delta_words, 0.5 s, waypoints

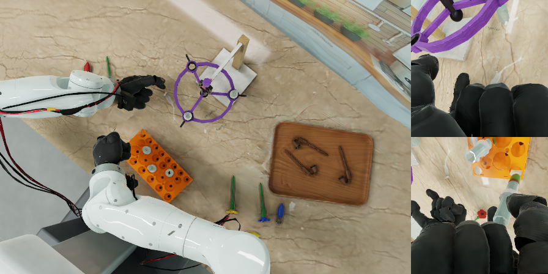R -232 1146 86, 3 100 -1, 8 -2 -100, 13, tips -23 -120 186, -7 -145 194, -24 -119 109, -11 -114 98, 0 -120 88. L -116 1189 273, 99 5 13, -5 100 -3, 30, tips -44 132 201, -34 165 195, -32 128 106, -16 126 95, -5 130 83. Camera 1292, 0 99 11, 100 0 0

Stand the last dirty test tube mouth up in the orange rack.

R right 3 down 15 away 2 tipright 4 close 13t500500500i500500500 L right 0 open 2t500500500i500500500
